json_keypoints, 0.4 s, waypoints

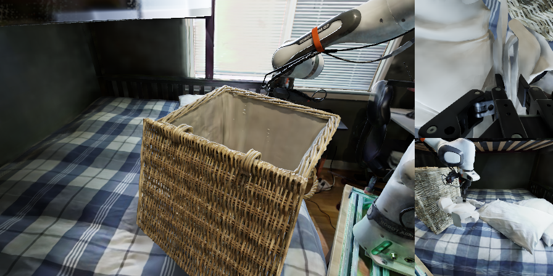R 462 -126 309, 4 26 -97, 72 66 21, 16. Camera 216 652 736, 50 -69 -53, -81 -59 1
{"arm": {"points": [456.6, -156.9, 424.4, 448.7, -137.9, 304.8, 474.7, -114.1, 312.3]}}

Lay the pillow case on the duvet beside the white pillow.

{"arm": {"points": [463.1, -155.6, 295.9, 462.1, -128.5, 178.5, 476.3, -115.2, 183.2]}}
